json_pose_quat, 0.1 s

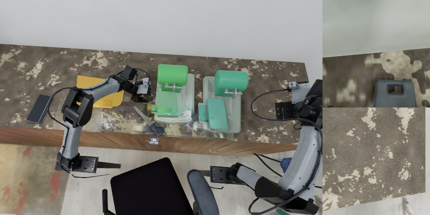R 268 -554 313, 40 -44 -80, 0 -88 48, 98. L 401 70 14, -6 -70 -72, -100 9 -1, 57. Camera 5 -41 950, 34 2 -94, 7 -100 0
{"right": {"position": [0.268, -0.554, 0.313], "rotation": [0.244, 0.948, 0.050, 0.197], "gripper": 0.098}, "left": {"position": [0.401, 0.070, 0.014], "rotation": [0.276, 0.625, -0.683, 0.257], "gripper": 0.057}}

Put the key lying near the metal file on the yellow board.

{"left": {"position": [0.392, 0.066, 0.013], "rotation": [0.292, 0.618, -0.685, 0.250], "gripper": 0.056}}
